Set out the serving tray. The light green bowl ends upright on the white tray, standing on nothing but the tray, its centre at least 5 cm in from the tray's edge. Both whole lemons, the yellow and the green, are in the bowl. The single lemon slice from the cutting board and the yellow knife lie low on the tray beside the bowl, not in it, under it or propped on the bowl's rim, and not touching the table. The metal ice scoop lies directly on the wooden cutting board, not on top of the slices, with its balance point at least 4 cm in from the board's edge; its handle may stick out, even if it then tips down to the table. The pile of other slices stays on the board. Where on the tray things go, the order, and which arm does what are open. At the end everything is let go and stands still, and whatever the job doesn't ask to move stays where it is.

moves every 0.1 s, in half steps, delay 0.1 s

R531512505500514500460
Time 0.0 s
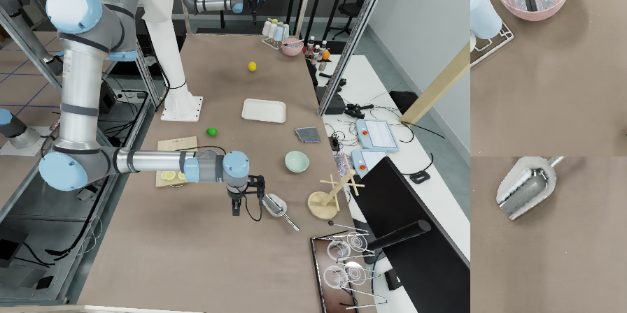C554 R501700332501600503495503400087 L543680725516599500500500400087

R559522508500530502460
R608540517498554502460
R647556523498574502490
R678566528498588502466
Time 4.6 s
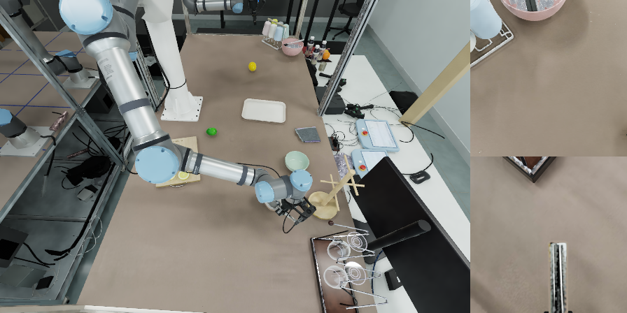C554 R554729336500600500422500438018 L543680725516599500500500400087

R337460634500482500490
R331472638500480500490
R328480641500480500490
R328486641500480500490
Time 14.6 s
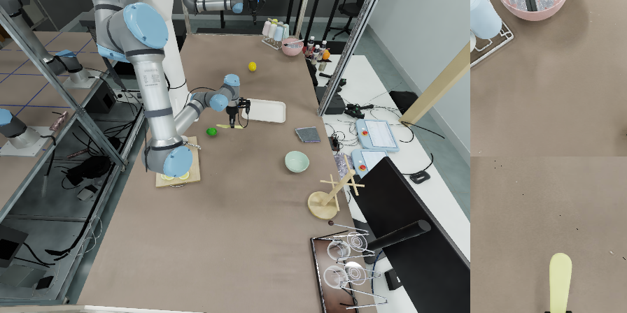C554 R499722466500600500496500400017 L543680725516599500500500400087

R685498636500510500490
R685498636500510500490
R683498636500510500490
R683500634500510500490
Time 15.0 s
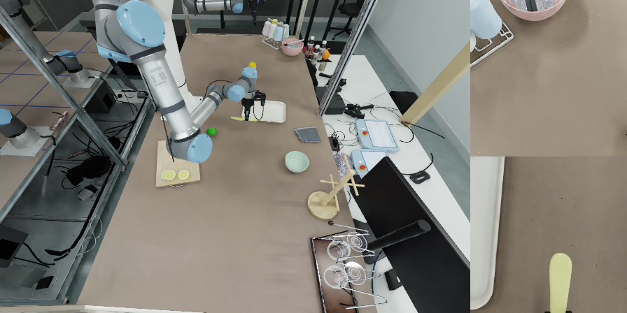C554 R521723483500600500492500400017 L543680725516599500500500400087

R683504634500510500490
R681520632500510500490
R678538630500510500490
R657574616500508500490
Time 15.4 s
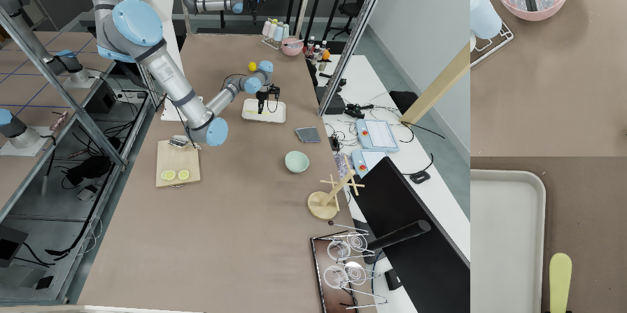C554 R543724499500600499488499401017 L543680725516599500500500400087

R637604600500508500490
R598616572
R563618548
R533598529
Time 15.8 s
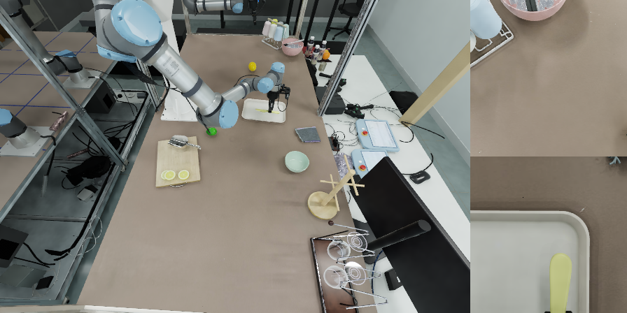C554 R560735511500600499485499401017 L543680725516599500500500400087

R514574517
R505548510
R501530506
R498518504500500500514
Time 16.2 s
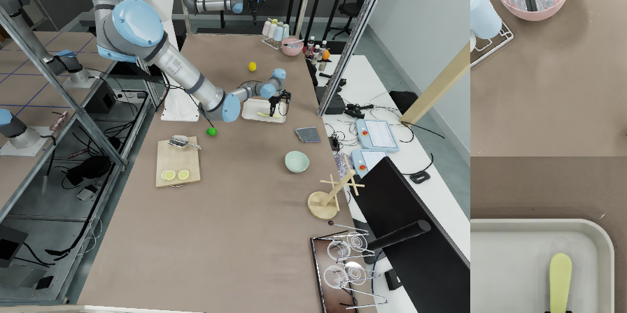C554 R563745513500600499484499401017 L543680725516599500500500400087

R498512504500498500512
R498506504502498500512
R498504504502498500512
R498502504502500500511
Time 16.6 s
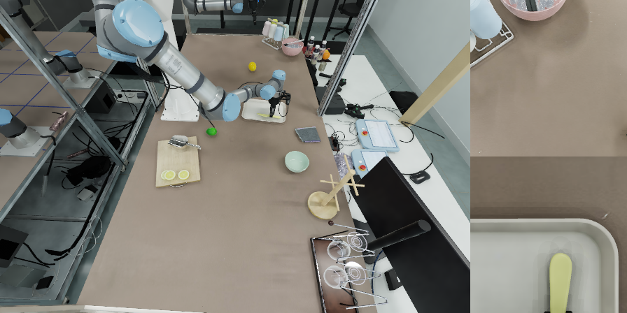C554 R564746513500600500484500401030 L543680725516599500500500400087

R496502502
R496502500
R498502500
hold
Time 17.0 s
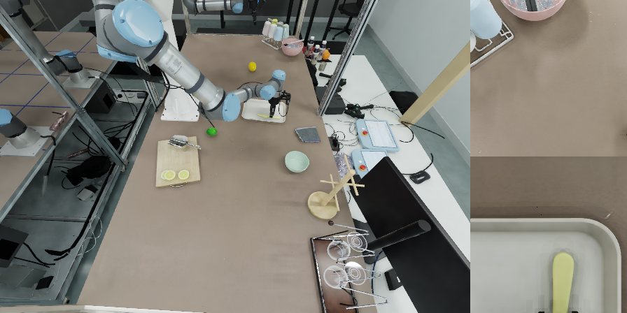C554 R563747514500600500484500401029 L543680725516599500500500400087

hold
hold
R498468500
R498436498
R480390482498498500500
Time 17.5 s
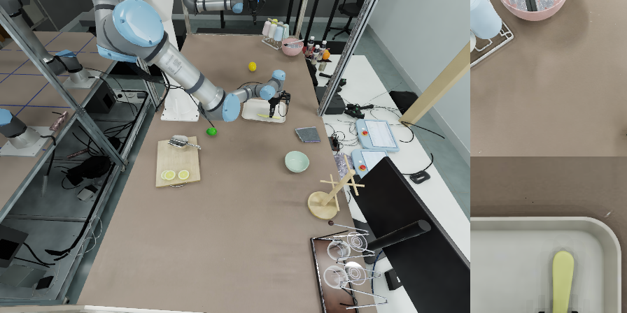C554 R563746514500600500484500401029 L543680725516599500500500400087

R468352465
R435346434
R404352409496498498500
R375384384496498498540
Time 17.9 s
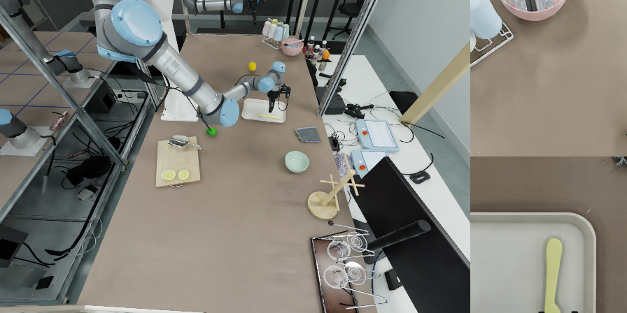C554 R559731511499600500485500401029 L543680725516599500500500400087

R355414366494498499540
R342444356494496499540
R334468350494496501540
R328484351494496501540
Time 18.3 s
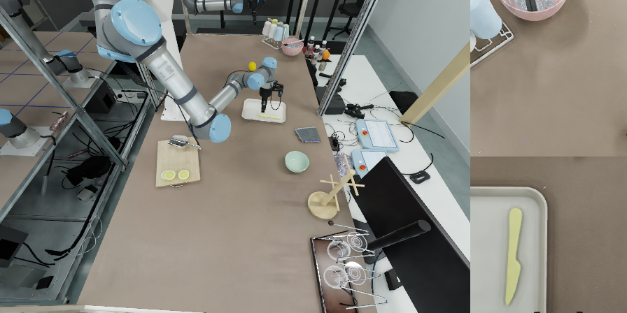C554 R540719494500600497486497401053 L543680725516599500500500400087

R326490349494496501531
R326496349494496501516
R326498349494496501515
R326500349494496499510
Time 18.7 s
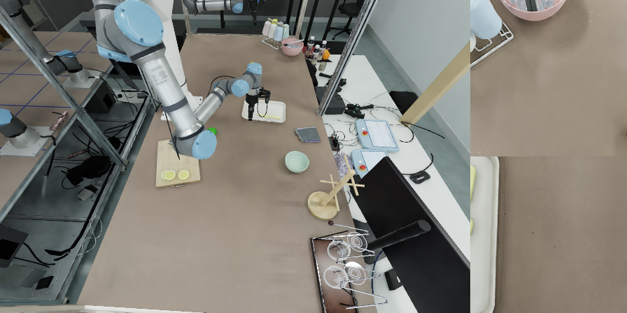C554 R519719476500600495488495401081 L543680725516599500500500400087

R326502349494496499500
R326504351494496499500
R328504351494496501500
R328504351
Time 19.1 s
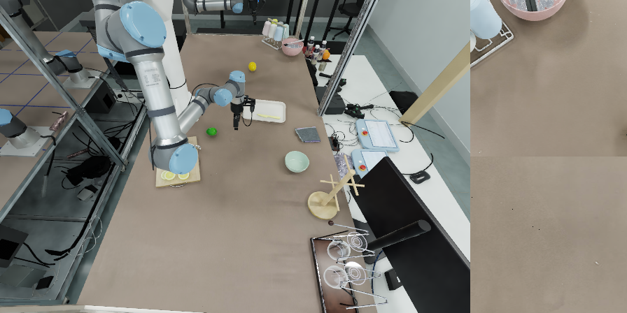C554 R500720460500600493489493401084 L543680725516599500500500400087

R328506351494498501500
R328506351
R328508351494496499500
R328508353494496499500
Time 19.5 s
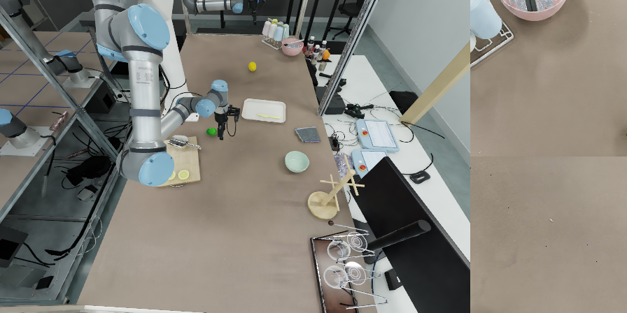C554 R476721439500600490490490401084 L543680725516599500500500400087

R330508353494496499500
R330508353496496500500
R330508351496496500500
R330510351496496500500
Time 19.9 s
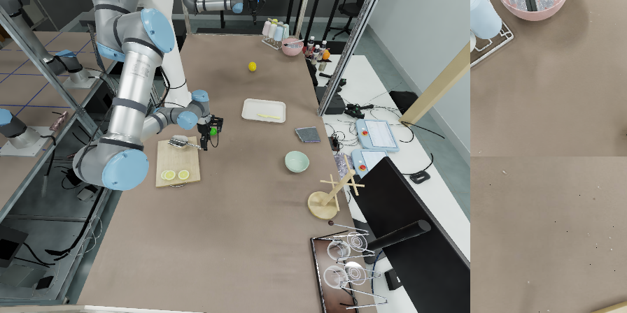C554 R457723424500599488492488401084 L543680725516599500500500400087

R330510351494496501500
R336510356494496501500
R345508359
R373508380
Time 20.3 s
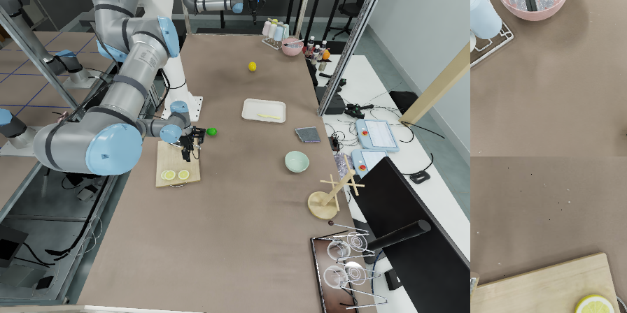C554 R436725406500599486493486401084 L543680725516599500500500400087

R399506402
R437502434
R464502460
R482500478
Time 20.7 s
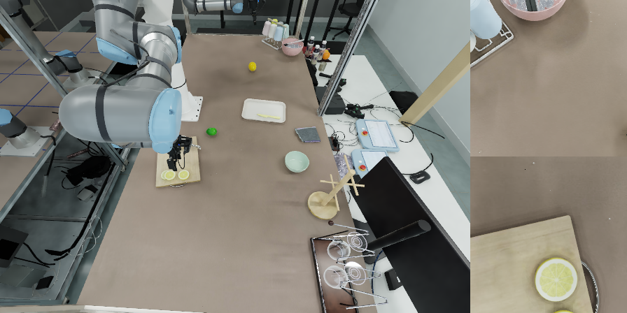C554 R422725394500599485494485401084 L543680725516599500500500400087

R493500489
R497500494
R500502496
hold
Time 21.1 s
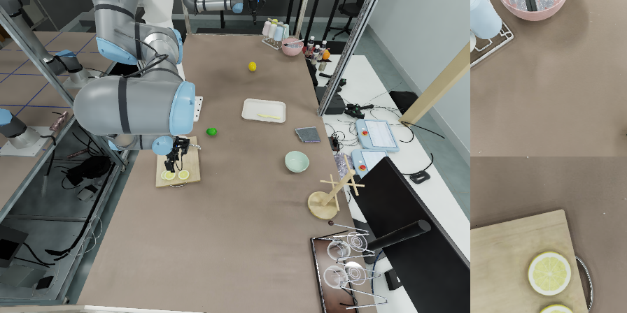C554 R421725392500599485494485401084 L543680725516599500500500400087

hold
hold
hold
hold
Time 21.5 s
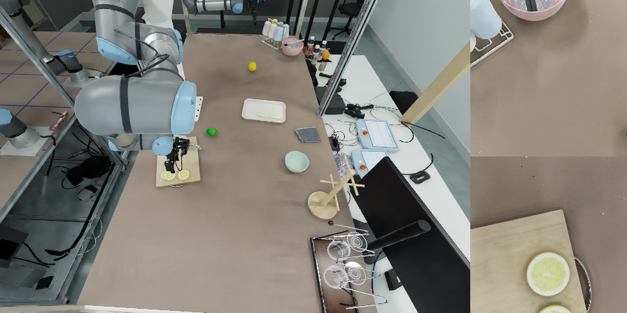C554 R421726392500599485494485401084 L543680725516599500500500400087

hold
R514518501507500493500
R528538501517498486500
R540570502524498481500
R546596501528498479500
R540602502524498483500
R532598501517500488500
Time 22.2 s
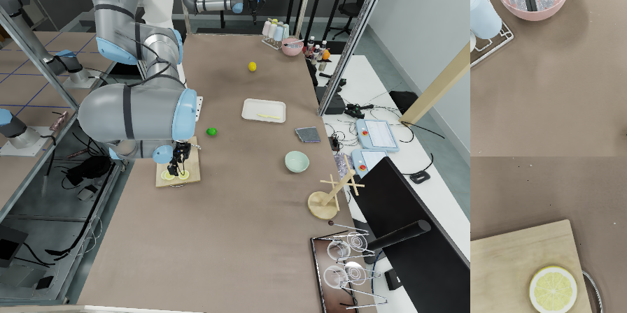C554 R425733392506600493494493400084 L543680725516599500500500400087

R522578502509500493500
R514560501506500495500
R508540501
R504524502
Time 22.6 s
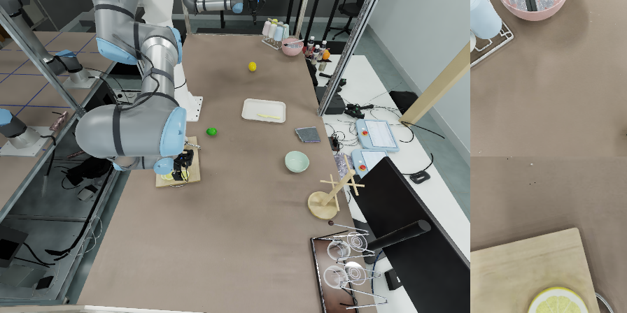C554 R428744392511599499494499400084 L543680725516599500500500400087

R502512502502500500460
R500504502500500500460
R500500500500500500460
hold
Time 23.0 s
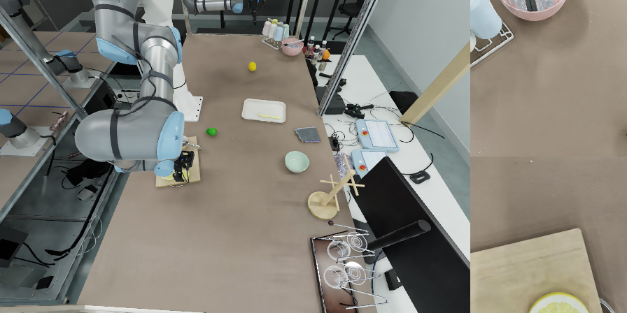C554 R429745392511599499494500400074 L543680725516599500500500400087

R500498500500500500460
R500498500500500500460
R500498500500500500460
R500472500500500500460
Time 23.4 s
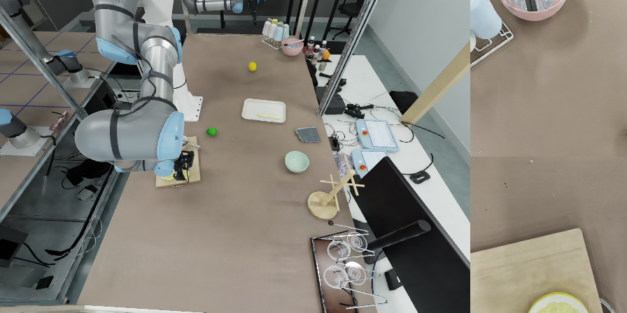C554 R429745392511599499494500400062 L543680725516599500500500400087

R500444502
R518404518
R534370535
R567370567500496500490
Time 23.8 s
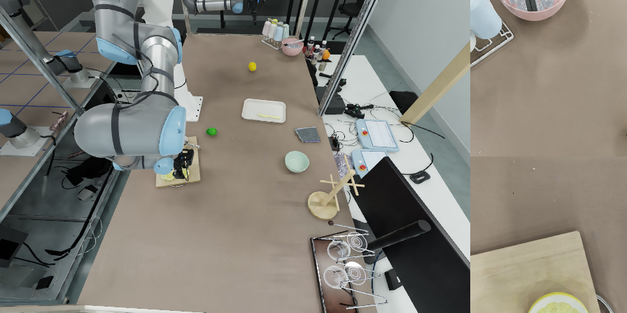C554 R430738393511599499494500400062 L543680725516599500500500400087

R596376595
R621406620500492500490
R639432638500492500490
R650456649502492500490
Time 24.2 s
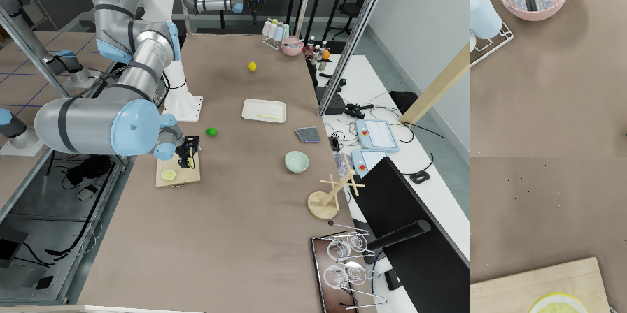C554 R439726402511599499496499400062 L543680725516599500500500400087

R659470654502492500490
R661480658502492500490
R663486658500492500490
R661490658500490500490
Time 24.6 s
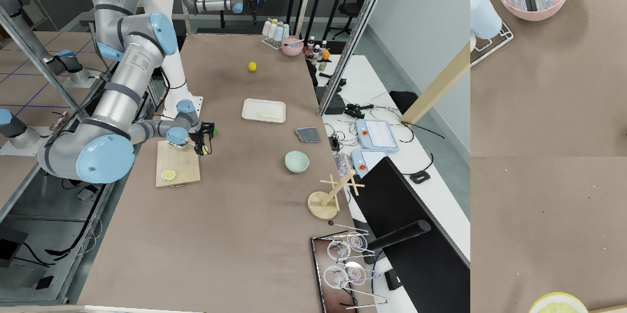C554 R457723421511599500499500400062 L543680725516599500500500400087

R661492656500490500490
R661494656500492502490
R659496656500492502490
R659496658500492502490
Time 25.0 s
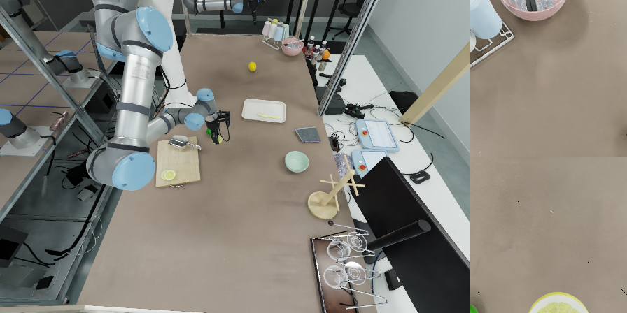C554 R479722442511599500504500400062 L543680725516599500500500400087

R659496658500492500490
R659498658500492500490
R659498656500492500490
R657498657500492500490
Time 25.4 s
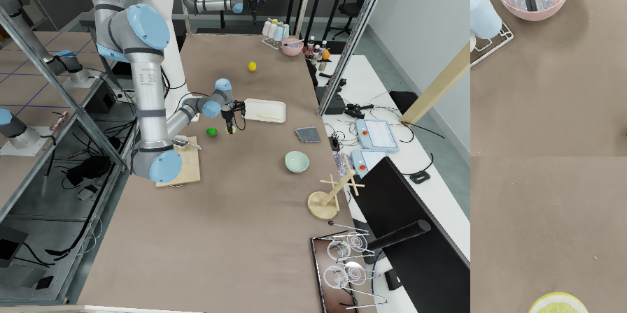C554 R499723461511599501507500400062 L543680725516599500500500400087

R657498657500492500490
R657498657500492500490
R657498657498492500490
R657500657498492500490
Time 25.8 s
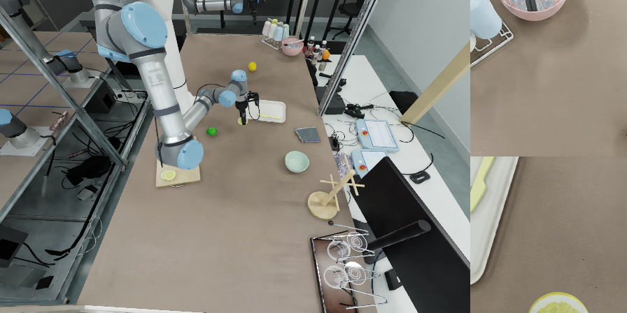C554 R515723478511599501510500401062 L543680725516599500500500400087

R657500657498492500490
R657500657500492500490
R657500657500492500490
R657504657500492500490
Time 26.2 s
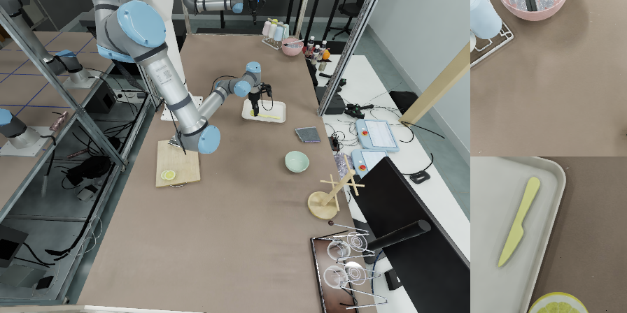C554 R537723499510599501514499401062 L543680725516599500500500400087

R657508657500492500490
R653526653500492500490
R648544650500492500490
R630580631500492500490
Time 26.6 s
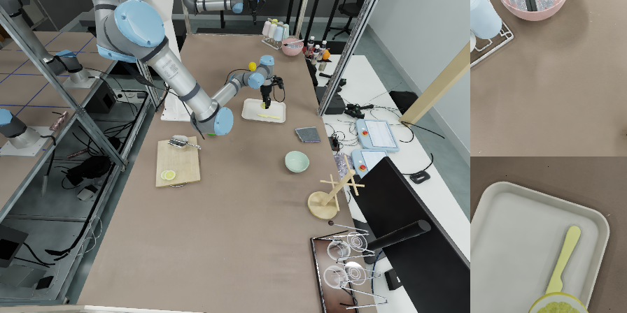C554 R554725516510599501517499401062 L543680725516599500500500400087

R612612611500494500490
R577622579
R548624551
R519600530
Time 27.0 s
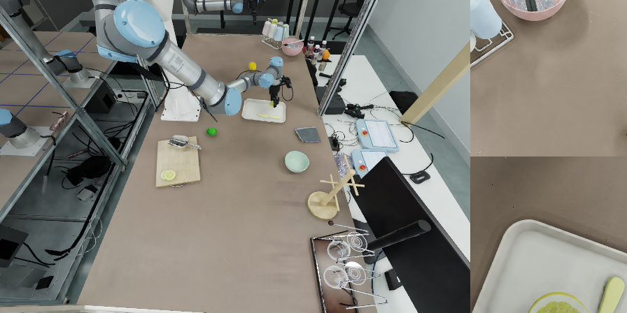C554 R569736530511599502519500402062 L543680725516599500500500400087

R508574515
R499550508
R496532504
R494520503500500500514
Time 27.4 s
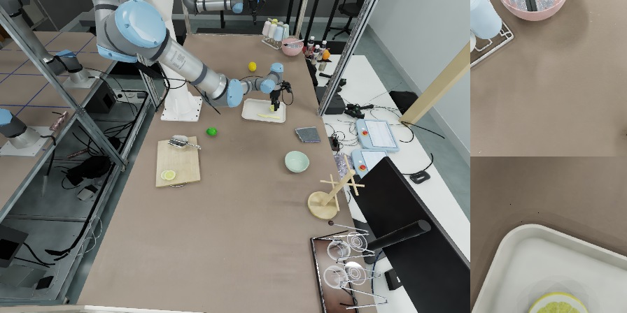C554 R571746532510599502520499402062 L543680725516599500500500400087

R494514503500500500513
R494510503500500500513
R494506503500500500513
R494506503500500500513
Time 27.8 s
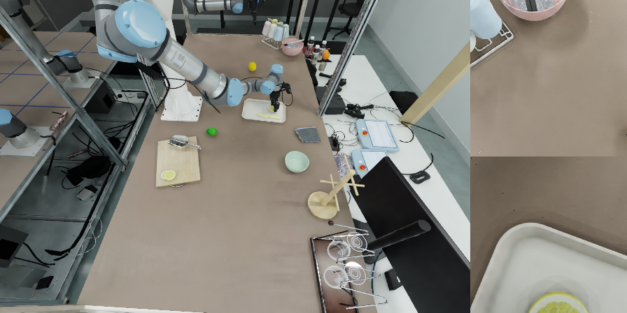C554 R571747532511599502520499402075 L543680725516599500500500400087

R496504502
R496502502
hold
hold
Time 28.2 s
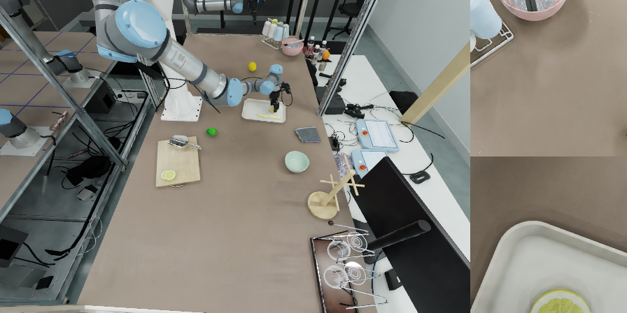C554 R570748533511599502520500402074 L543680725516599500500500400087

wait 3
R498470496
R495442492
R495400466498500502500
R498368438
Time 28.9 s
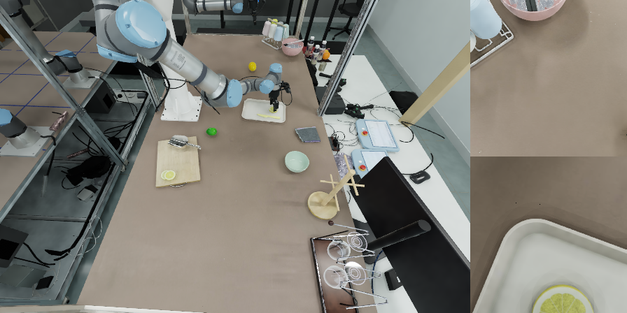C554 R569745533510599502520499402074 L543680725516599500500500400087

R503364393494500503500
R507372356492500503500
R512400324490500503461
R518424301490500503461
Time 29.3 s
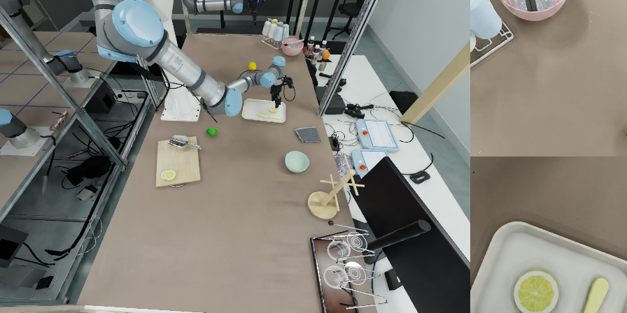C554 R569730522509600500520498402074 L543680725516599500500500400087

R520448289490500503461
R524462282490500503490
R525472278488500503471
R525478278488502503486
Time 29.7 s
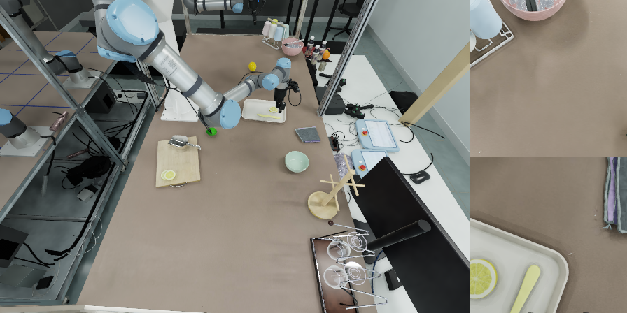C554 R571723498508600495520494402043 L543680725516599500500500400087

R527482276488502503500
R527482276488502505500
R527484276488500505500
R527484276488500505500
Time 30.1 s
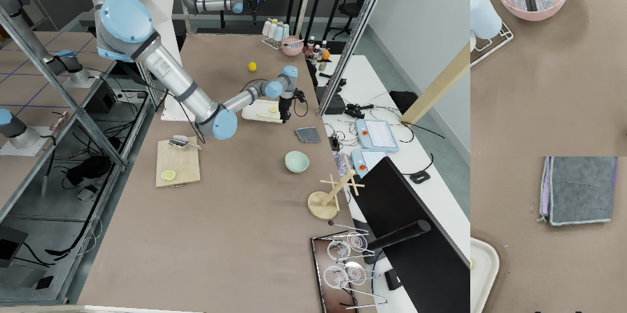C554 R574721471506599490520489403036 L543680725516599500500500400087

R526484282488500503500
R524484288490500503500
R521486317490500503500
R518488343492502503500
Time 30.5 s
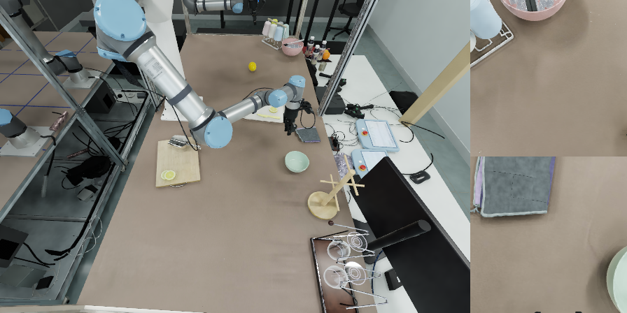C554 R577719445504599486520485403036 L543680725516599500500500400087

R513490390
R509494429
R506496459
R504498477
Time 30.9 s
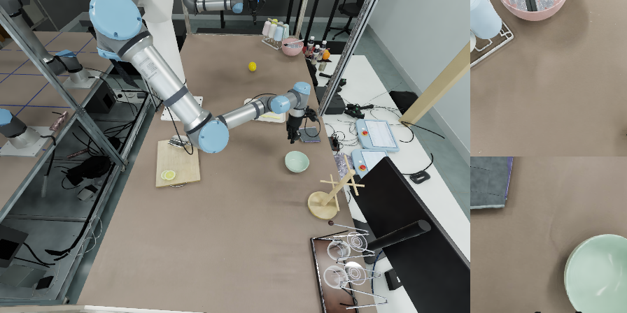C554 R579718431503598483520483404036 L543680725516599500500500400087

R503498488
R503498492
R503498494
R502498496
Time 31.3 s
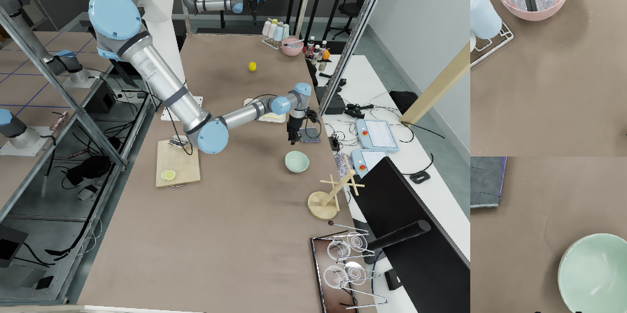C554 R579718429503598483520482404036 L543680725516599500500500400087

hold
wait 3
R510522501
R522544500
R532578497
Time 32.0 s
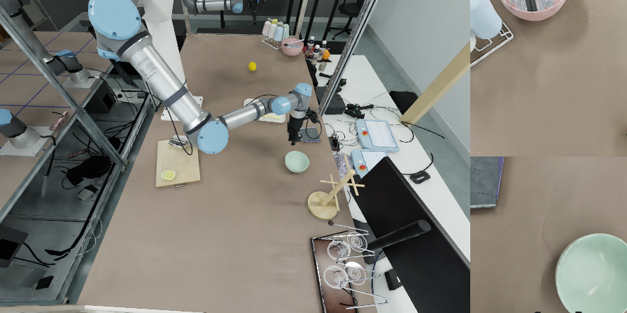C554 R580718428503598483519482404036 L543680725516599500500500400087

R536606498
R528610495
R519608494
R512586495
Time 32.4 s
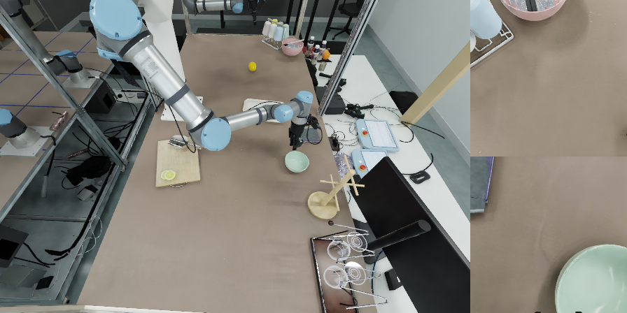C554 R584731427503598483519482403036 L543680725516599500500500400087

R506564497
R502542500
R500528502
R500516504500498500464
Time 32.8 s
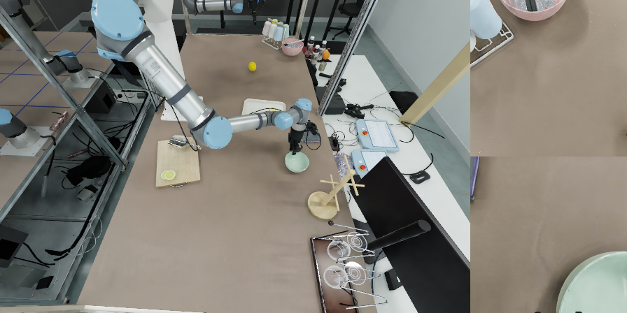C554 R585738426503598483519482403036 L543680725516599500500500400087

R499508506500498500464
R499504506500498500464
R499502506
R499502506500498500473
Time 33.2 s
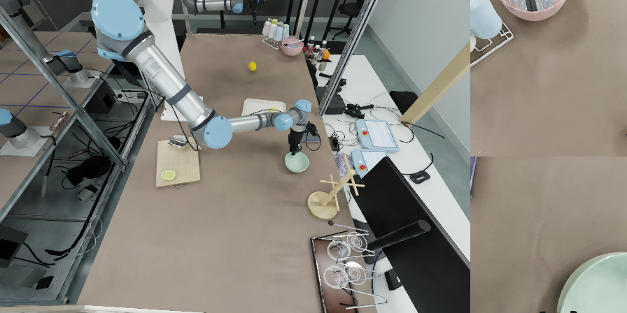C554 R585739426503598483520482404019 L543680725516599500500500400087

R500502504500500500489
R500500504500500500494
R500500502500500500494
R500500500500500500494
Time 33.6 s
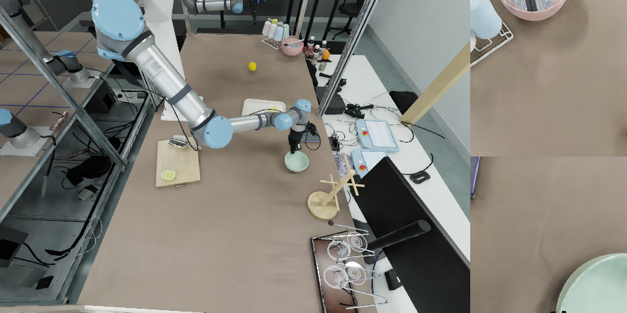C554 R585739426503598483520482404006 L543680725516599500500500400087

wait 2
R498472502
R497444506
R479420548
R464404584
R445416630
